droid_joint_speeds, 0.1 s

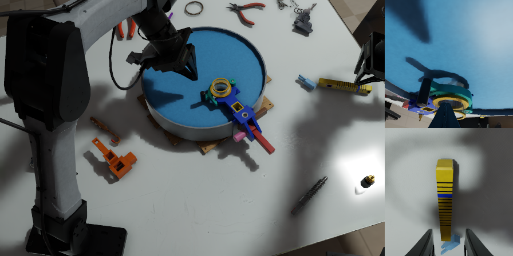R joints -3 126 101 -63 -16 92, 434 -277 60, 5 27 -96, -100 9 -2, 27. L joints -17 120 102 -72 28 -100, 362 104 118, -15 -45 -88, 99 -14 -9, 0. Camera -88 -1 737, 46 12 -88, 13 -99 -7

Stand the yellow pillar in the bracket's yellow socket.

[0.00, 0.01, 0.02, -0.03, 0.00, -0.02, 0.73, 0.00, 0.00, 0.00, 0.00, 0.00, 0.00, 1.00]
